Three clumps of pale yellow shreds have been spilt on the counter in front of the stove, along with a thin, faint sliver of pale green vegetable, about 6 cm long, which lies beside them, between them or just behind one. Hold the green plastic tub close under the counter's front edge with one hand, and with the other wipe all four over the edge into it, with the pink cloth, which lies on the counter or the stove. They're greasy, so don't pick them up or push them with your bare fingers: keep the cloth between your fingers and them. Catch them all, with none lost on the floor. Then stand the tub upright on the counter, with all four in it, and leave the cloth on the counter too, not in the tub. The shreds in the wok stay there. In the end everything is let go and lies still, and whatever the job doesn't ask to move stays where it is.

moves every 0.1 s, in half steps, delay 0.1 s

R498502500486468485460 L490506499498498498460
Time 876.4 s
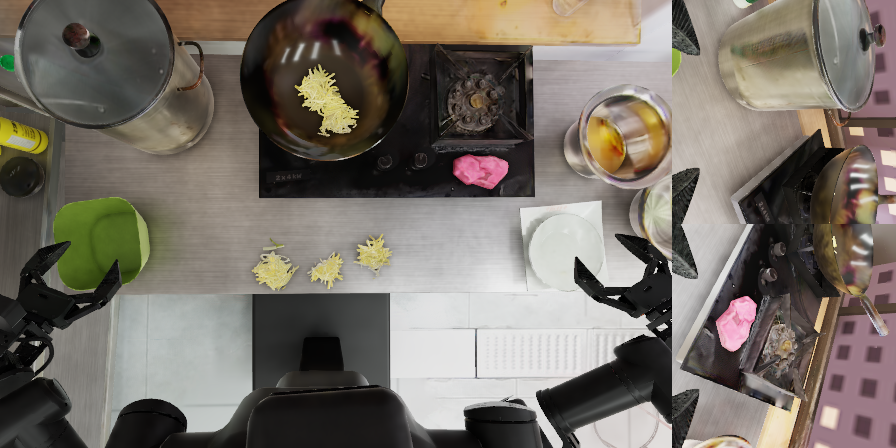C587 R641692247461557573588499548095e598673155 L394692246530558576593502462095e419661126

R496506500471438473460 L481514496494496499460
R502504504465428472461e631392522 L457530493486494498460
R500506502461428476474e628372535 L439540490481490496470
R500512500460436484491 L420550488477486492487
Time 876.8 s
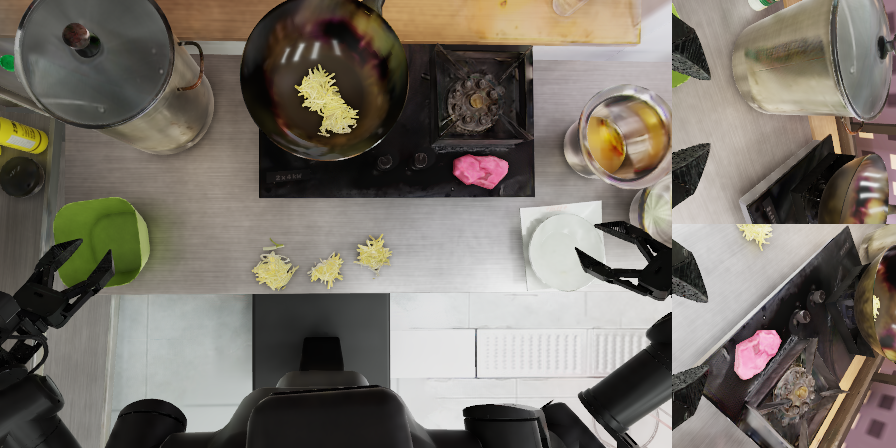C587 R639693247446576535556501583053e617658162 L387698245528564572594497467052e413660128

R498512504461446494500 L412558485473486493494e431478533
R497514512468462501500 L408560486471486493500e428474540
R496514517470474505500 L408564484469486491500
R490516521477486509500e520440588 L410564483471484491500
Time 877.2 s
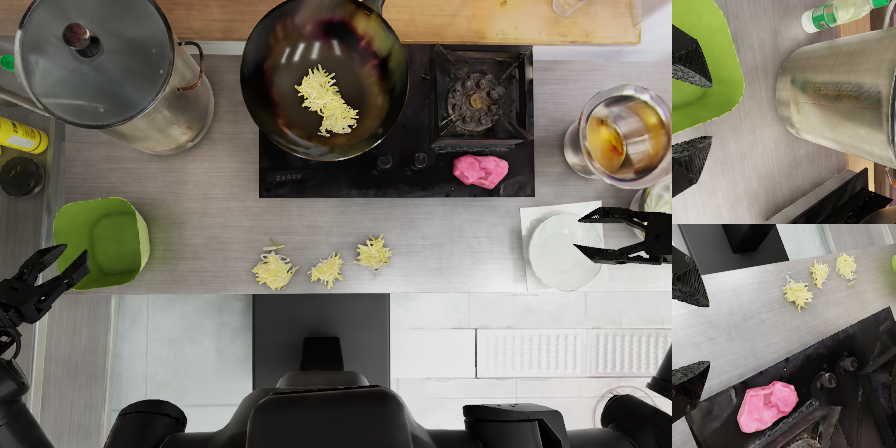C587 R637696248439579502530520593052e630640174 L370709242525575562596487477047e402656135

R493514529483492506500 L410562485471484493500
R486522540488492503500 L412562485471486491500
R475524553494488503500 L410562485471486491500
R468528562500476496500 L410564483469484491500
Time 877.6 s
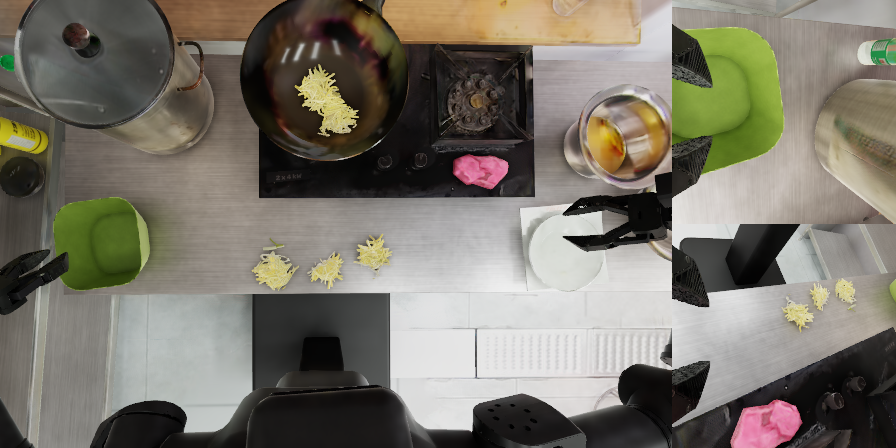C587 R634702252436576487521534592052e631634191 L352722238524585548597477491047e389651148

R465534568505466491500 L410564483469484491500
R458538577510460485500 L418556487473486493500
R456544579512458481500 L426548488477488494500
R448548580516466480500 L451532493485492496500
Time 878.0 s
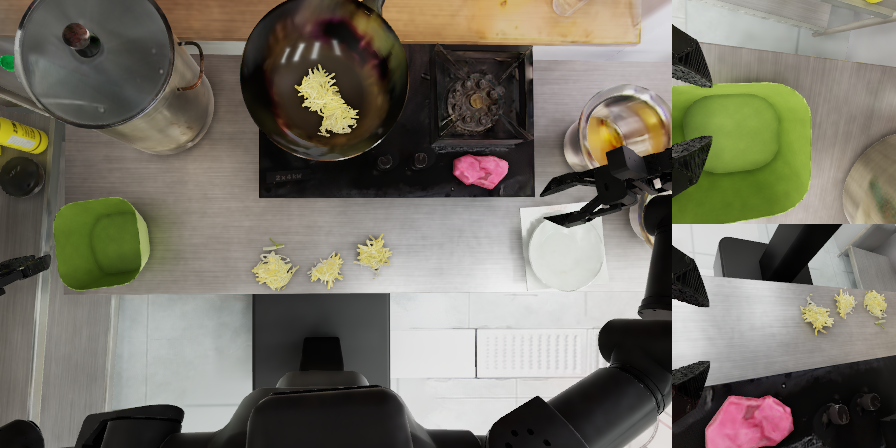C587 R627713265451583473498530595052e624636209 L333735234526592530595471507047e379645168

R444552578518476478500 L466518498490494499500
R453548565520492482500 L486508501
R456548559523506488500e510498483 L496502504
R468544542521518492500e523494467
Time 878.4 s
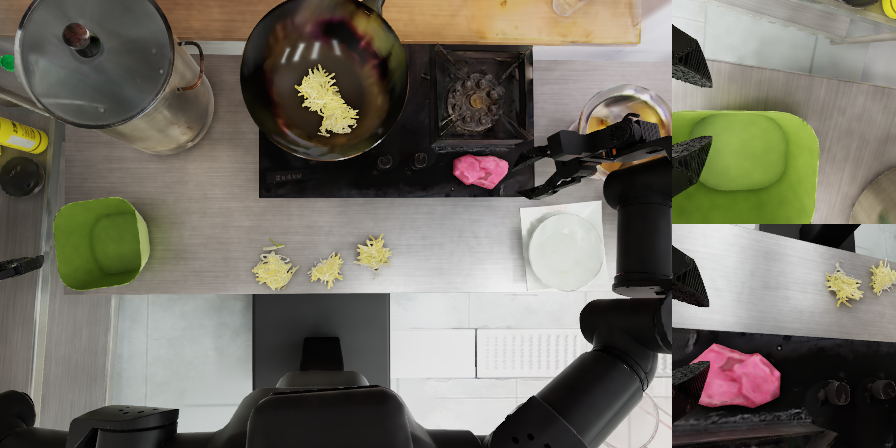C587 R617724282463592485496514599052e621639213 L329738234525593527595471511047e378644178

R477536529520524496500
R484526518514520501500
R487522511510516503500
R493512509506508501500
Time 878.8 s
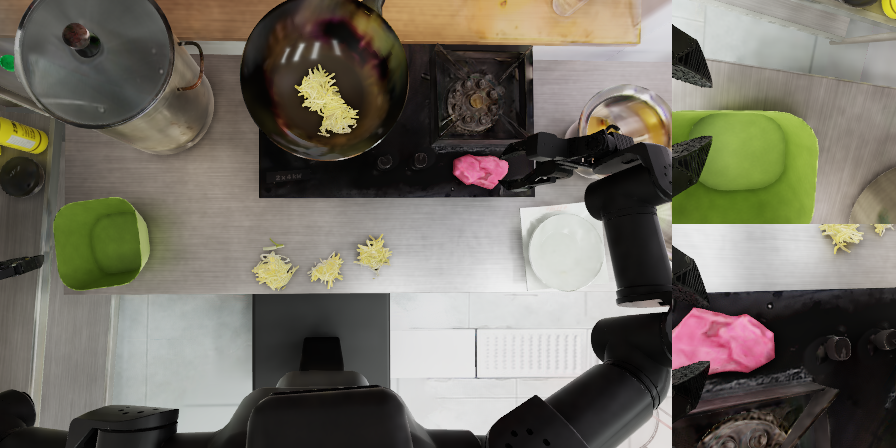C587 R612729288463593502511502599052e624638208 L329738234525593527595471511047e378644178

R500504496
hold
hold
hold
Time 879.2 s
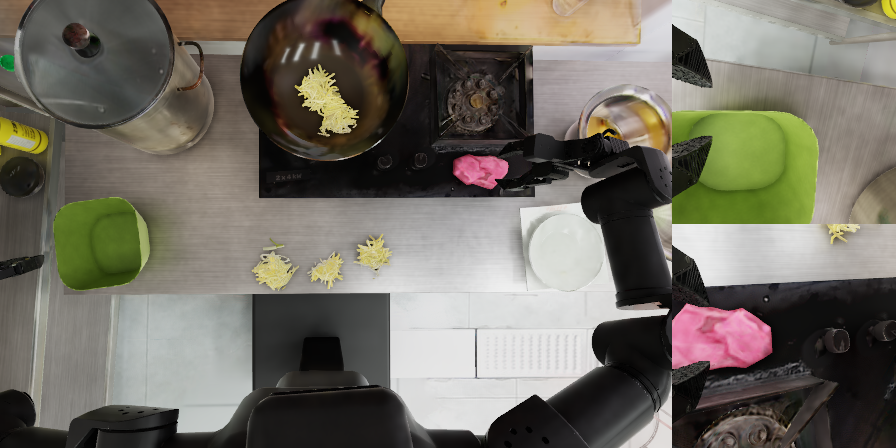C587 R612730288463593503512502599052e623639208 L329738234525593527595471511047e379645179

hold
R491522507 L506524503500498500500
R479546512 L513550507
R477558509 L522568514
R486556503 L520568522
R496536498498500500460 L521562526502498498460
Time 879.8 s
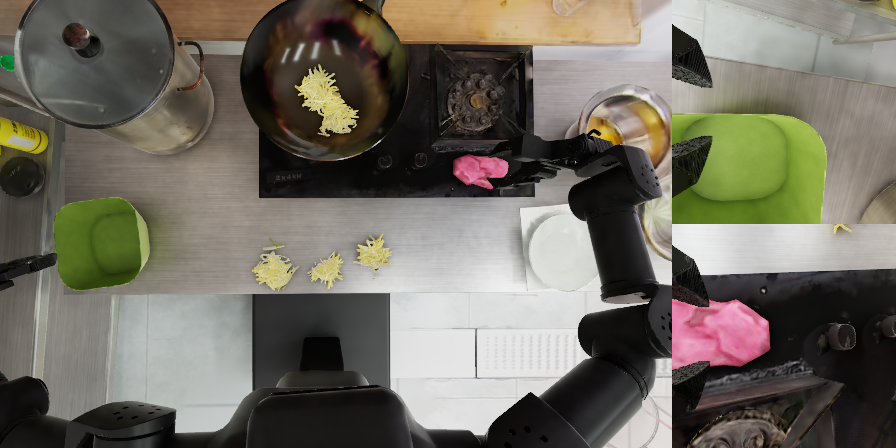C587 R610738289463593503512501599052e620642210 L331748235525593527595472511047e381649183

R496516498498500500460 L519554524502498498460
R498504500500500500460 L512530519502498500463
R498502500500500500473 L505506513502498500482
R498504500500500500476 L498496502
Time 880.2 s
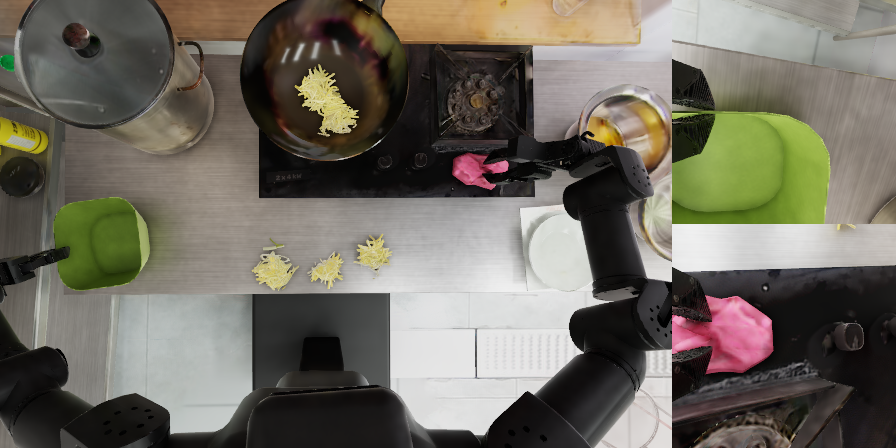C587 R610741289463593502512502599025e619644212 L334757239525593528595471512003e385653192

R498504500500500500476
R498502500500500500476
hold
hold
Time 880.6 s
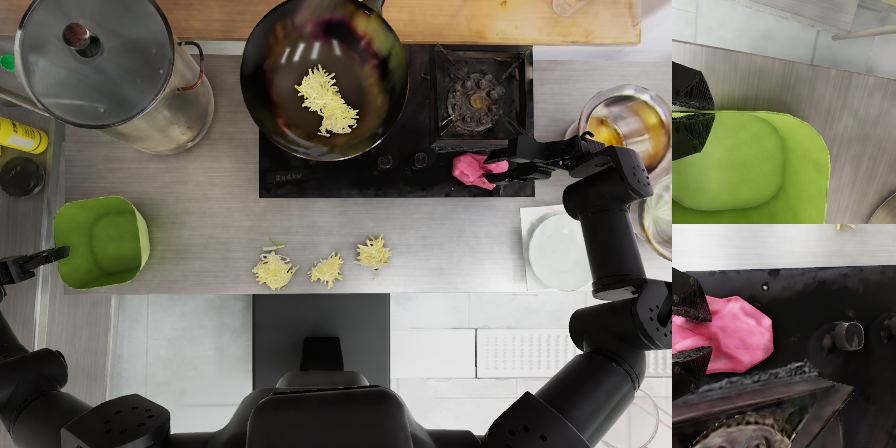C587 R610741290463593503512502599025e618644212 L335757239525593528595471512002e384653192

hold
hold
hold
hold
R498482496 L503482490
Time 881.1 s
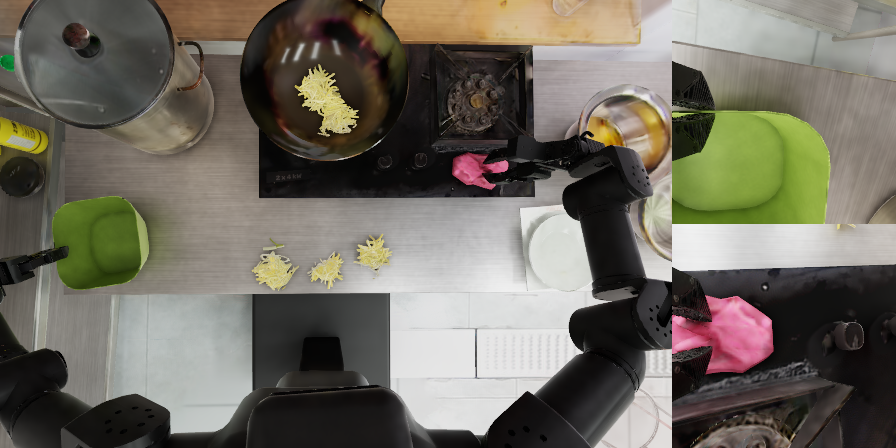C587 R609741290463593503512502599025e619644211 L334757239525593528595471512002e384652190

R497462492 L504462477
R480458466 L524468443500506500499
R462464446500500500484 L549488416498506500499
R443482418500496500484 L572502388496508498499
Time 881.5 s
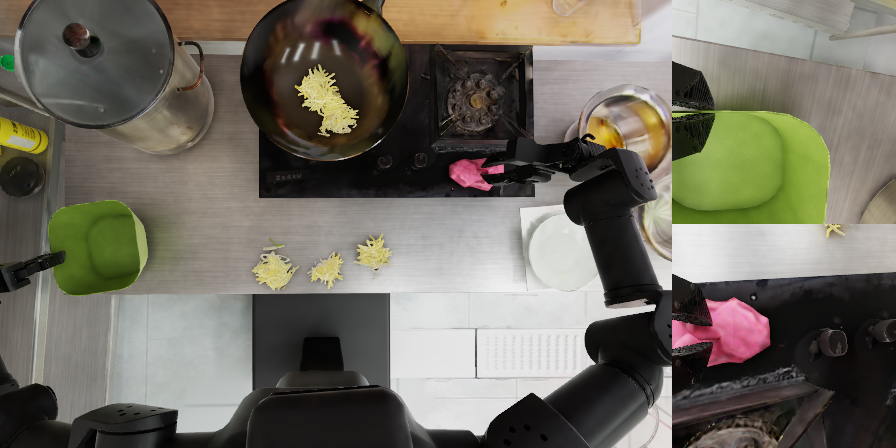C587 R605736286463593503512502599016e623641206 L338751233525593529595471511002e382651176

R500500500500500500484 L500500500500500500499
R500500500500500500490 L500500500500500500499
R489490507504504502490 L503484514504504502499
R487490489 L518504478
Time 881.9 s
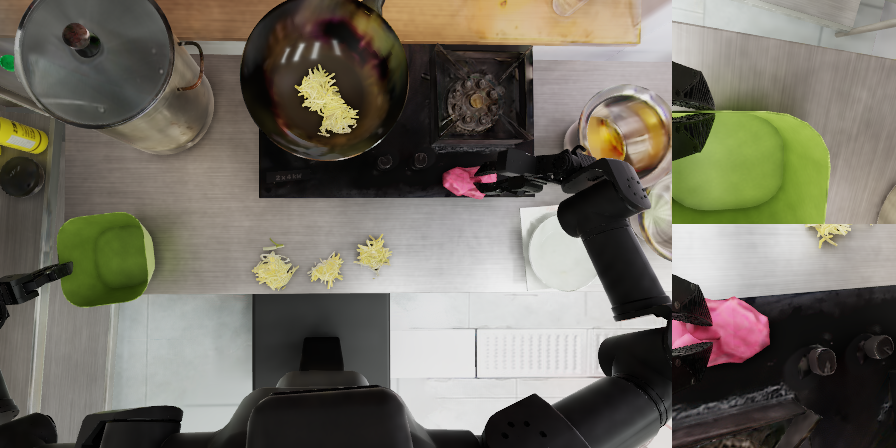C587 R600735281463593503512502599016e627638201 L342751228525593528596472509002e382650165

R493490469 L531504452
R475484438500498498490 L556500422500502498499
R455488414 L574504387498504496499
R440492406 L578500387500506498499
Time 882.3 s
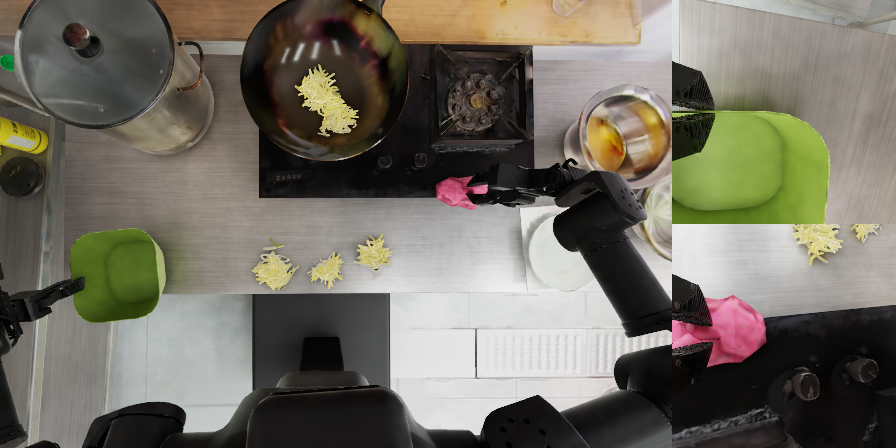C587 R595734273463593503511501599016e630633196 L350752216526593527595471508002e386650152

R429496399498496500490 L581498389500506498499
R429498401 L583498389500506498499
R420510428498494500490 L581498391500506500499
R413522455498494500490 L583498389500506500499
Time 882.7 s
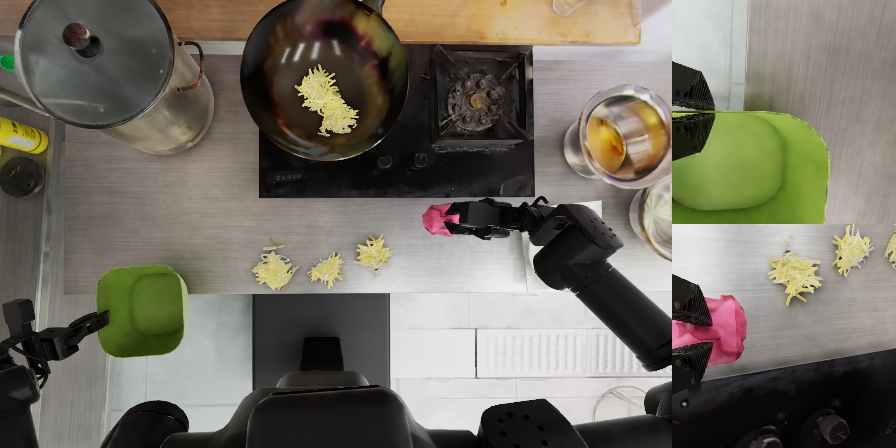C587 R580734255463593503510501599016e633627189 L366752194528593525595470504002e398646130

R397534493 L590506398500506498499
R391542516498496502490 L594512405500506498499
R384544528500494504490e448610536 L612532438
R385544530502494504490e439608533 L621550463
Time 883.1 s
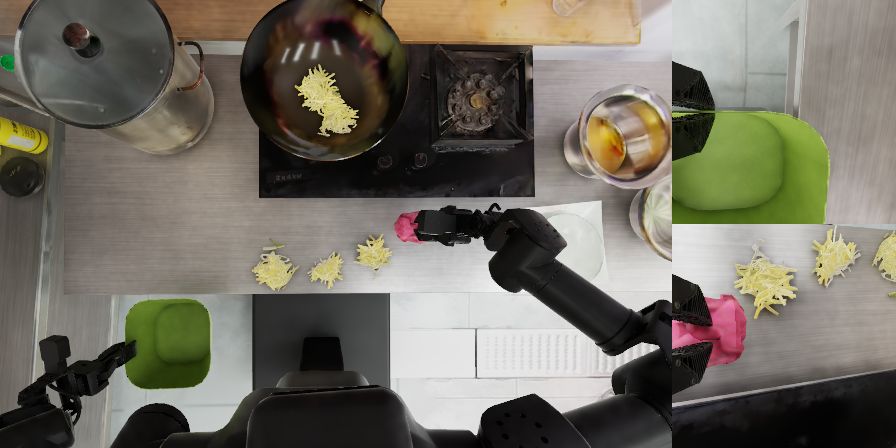C587 R562742254464593501507502600016e628639194 L383754175528593524596472500002e412641116

R405556516 L631558488
R433564511 L630560494
R471570509 L631560500e531512493
R489568507 L629560500e520510498
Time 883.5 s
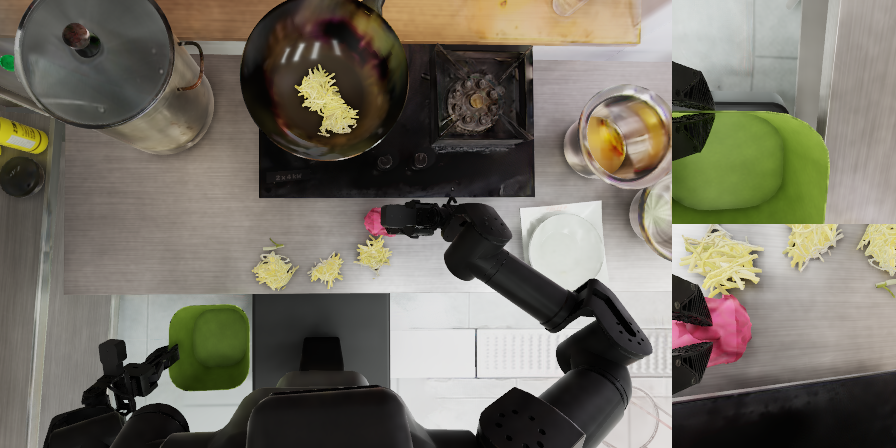C587 R546754257463593501505501600016e618655199 L406766171527593524596472500002e424643111

R502554504 L610570494
R504540498 L594582494
R500516502 L561596502
R502504502 L539606506e483566546
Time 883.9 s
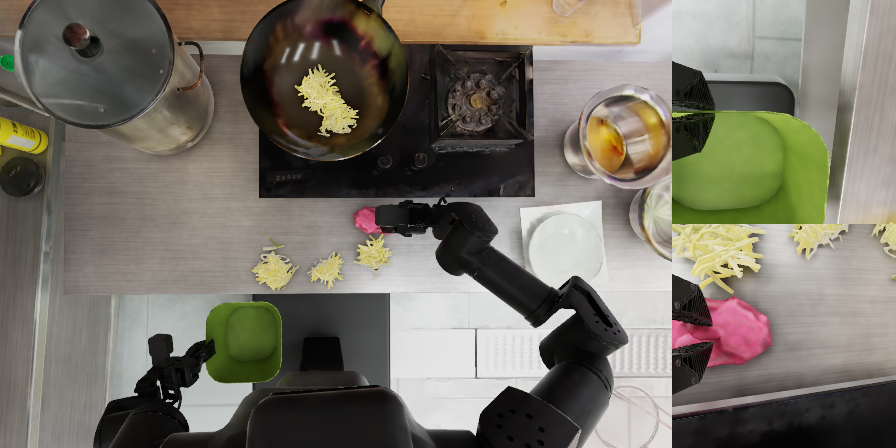C587 R545765257463593500505501600016e614660200 L426784169528593524596471499002e427650114

L537584522e475556547
R504500502 L548556537
R504500502 L587526559
R504500502 L610508569
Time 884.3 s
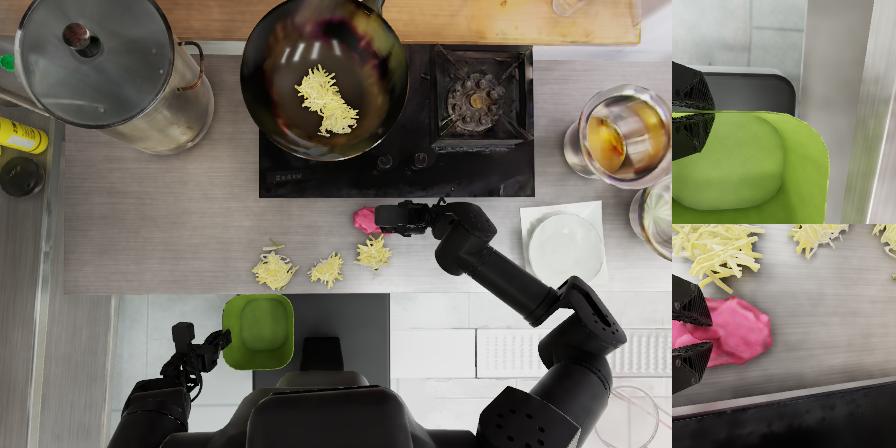C587 R545765257463593500505501600016e613660200 L433796173528593523596472500002e427659120

R504500502 L634496554e523518510
L642496531e521512504
L647498504
L651496504
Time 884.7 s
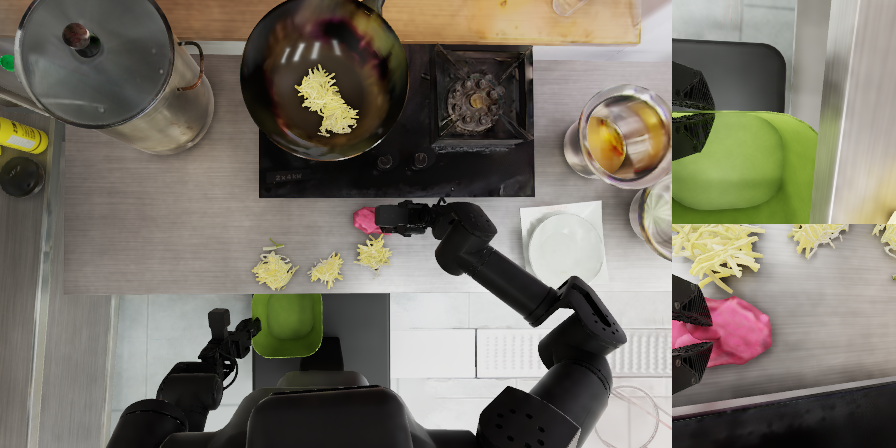C587 R545765257463593501505501600016e613660200 L456797180527593524596472500002e433663122

L648496506
L646496507e536518512
L648496506e530522519
L645496505
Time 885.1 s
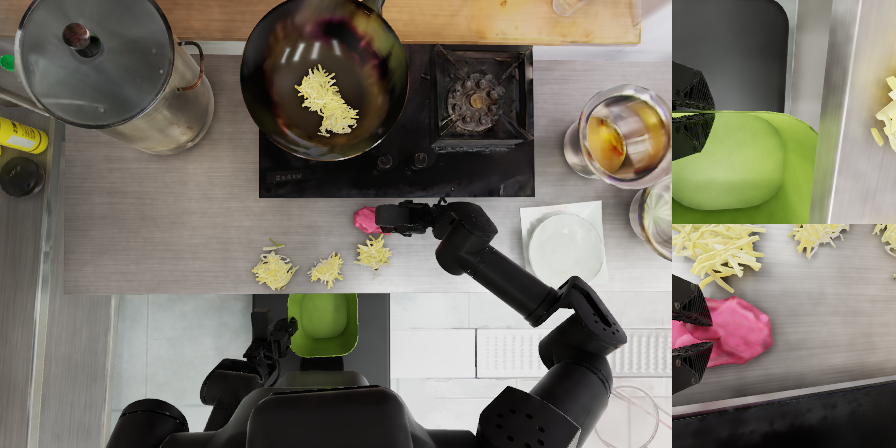C587 R545765257463593501505501600016e614660200 L484797180527593524596472501002e443666122

L643496505
L635496506
L597496506e509528531
L569496507
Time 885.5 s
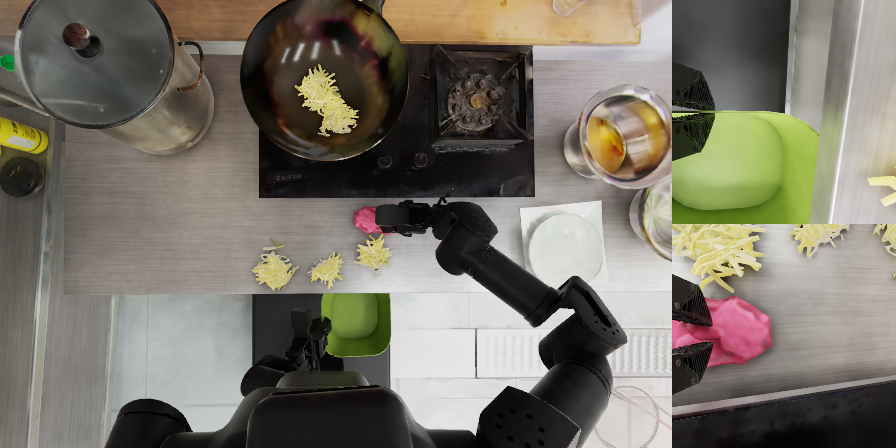C587 R545765258463593501505501600016e614660200 L509797180528593524596471501002e451670126

L533498507
L517496504
L507498505
L506498503
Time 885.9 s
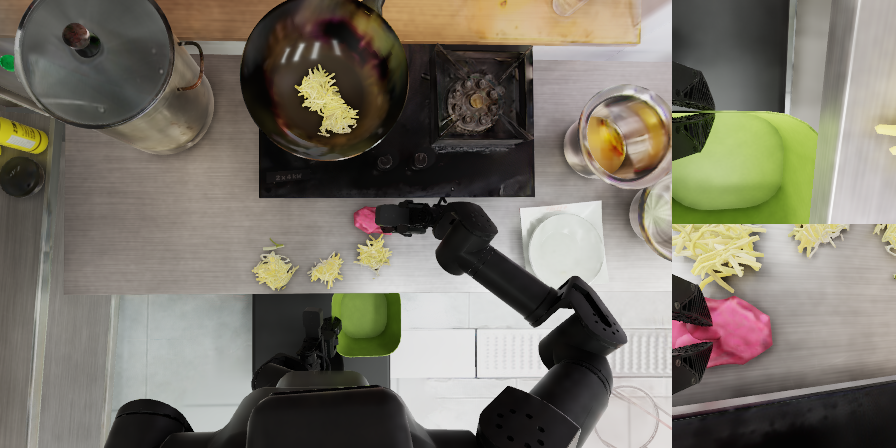C587 R545765257463593501505501600016e614660200 L514797180529593524596471500002e451672129

L507498505
L506498503
L504498504
L504498502
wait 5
R495502474498498502490
R490502449498498504490
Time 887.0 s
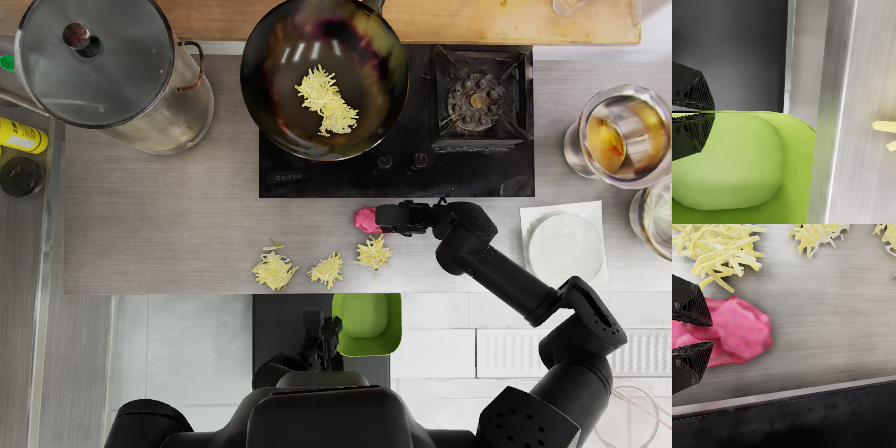C587 R545765257462593500505502600016e614660199 L515797181529593524595470500002e451672129

R490504425
R491504414498498504490 Le468514518
R492504408 Le460518520
R496504406 L494504501
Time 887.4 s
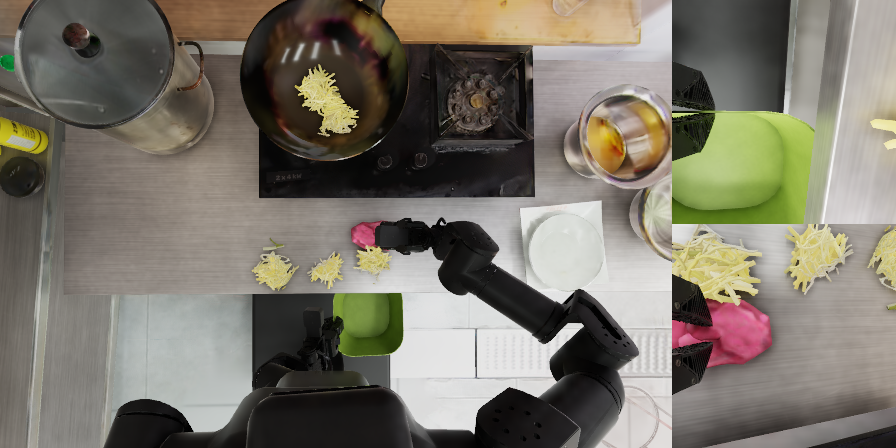C587 R543765242460592501504501600016e618657192 L515797181529592525595470500002e449673130

R496502406
R496502404e517490450 L497502494
R494502404e515490450 L495502494e460516524
R492502404496500502490 Le457520529
